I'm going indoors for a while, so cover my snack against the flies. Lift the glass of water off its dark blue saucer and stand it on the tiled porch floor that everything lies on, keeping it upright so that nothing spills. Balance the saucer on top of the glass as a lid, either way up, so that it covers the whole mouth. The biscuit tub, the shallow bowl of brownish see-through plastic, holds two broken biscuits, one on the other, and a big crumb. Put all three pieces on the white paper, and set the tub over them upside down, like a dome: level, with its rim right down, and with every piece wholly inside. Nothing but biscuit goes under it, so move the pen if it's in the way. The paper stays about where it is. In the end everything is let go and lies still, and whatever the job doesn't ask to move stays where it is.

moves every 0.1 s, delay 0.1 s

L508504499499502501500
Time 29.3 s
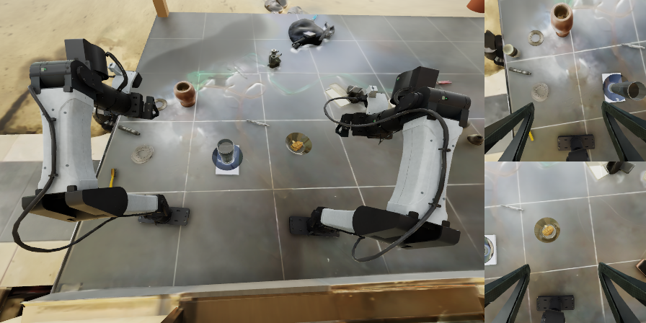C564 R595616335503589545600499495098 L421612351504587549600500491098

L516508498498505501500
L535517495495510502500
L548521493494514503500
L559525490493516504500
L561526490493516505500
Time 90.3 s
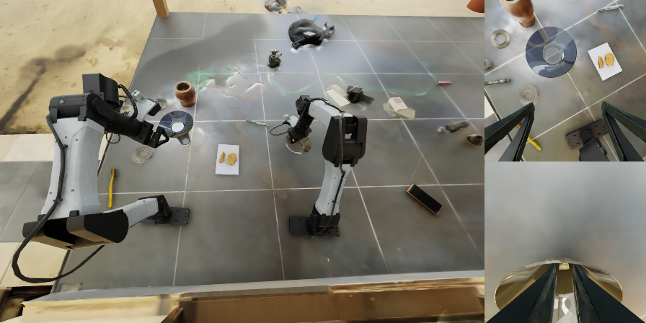C564 R573688371500600498588501548026 L429626338520589541590500456098

hold
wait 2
R500500498500500500495
R500500498500500500495
R500500498499500500493
R500500497499500500493
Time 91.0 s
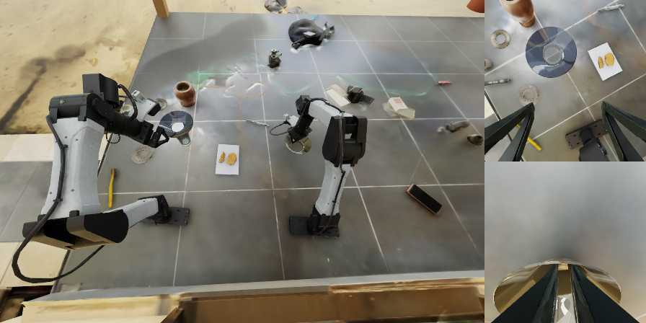C564 R573688371500600499588500548022 L429626338520589541590500456098

R500500497499500500493
R500500497499500500493
R500500498499500500494
R500500498499500500495
R500500498499500500495
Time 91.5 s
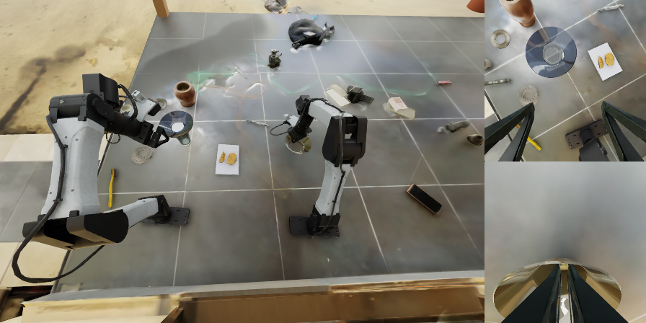C564 R573688371500600499588501548013 L429626338520589541590500456098

R500500499500500500495
R500500499500500500506
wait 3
R500494504502500500500
R499488509505500500500
R500475507505500500500
R500463504504500500500
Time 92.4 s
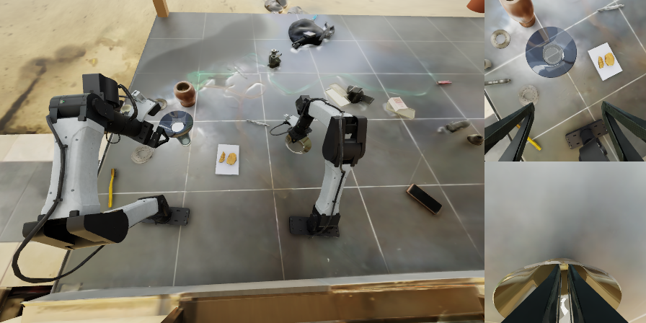C564 R573688371500600498588501548013 L429626338520589541590500456098

R496451504505499500500
R492444509508498501500
R476454510510495501500
R462467508510492502500
R443480503508488502500
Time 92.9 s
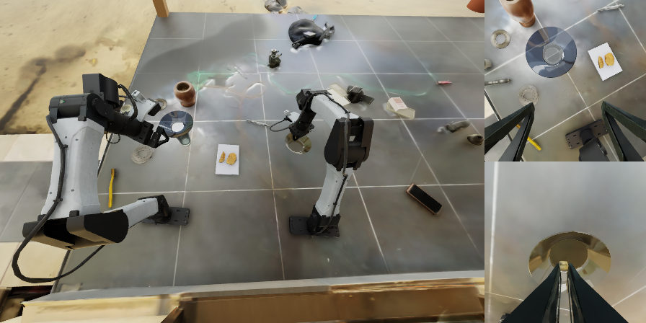C564 R569676367500600497586501551013 L429626338520589541590500456098

R431487497506486502500
R425490494506486502500
R424491494506486503500
R424492495506487503500
R423493498506487504500
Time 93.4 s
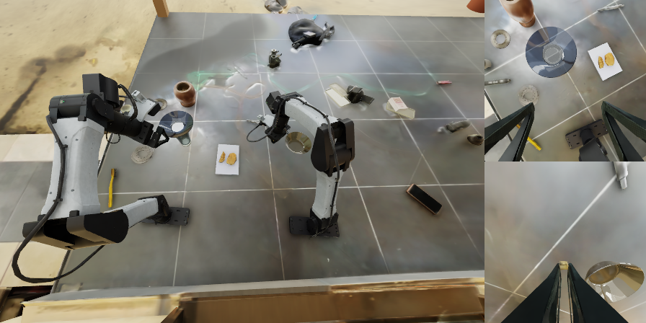C564 R540675361500600500571500570013 L429626338520589541590500456098

R421496500506487504500
R421503496503487503500
R425505495502487502500
R428504495502487502500
R437505498503489502500
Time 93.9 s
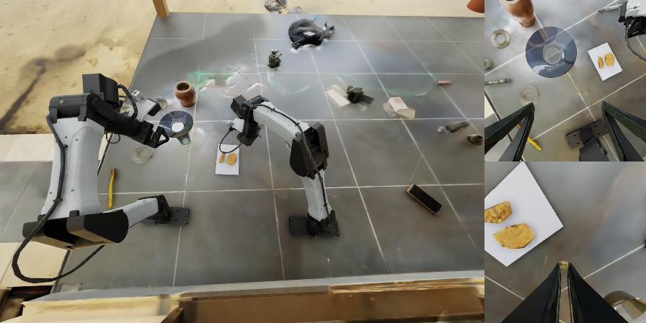C564 R507674357497600504554498584013 L429626338520589541590500456098

R445506500503490503500
R459513502502493502500
R470519504502496502500
R483526505
R490530506
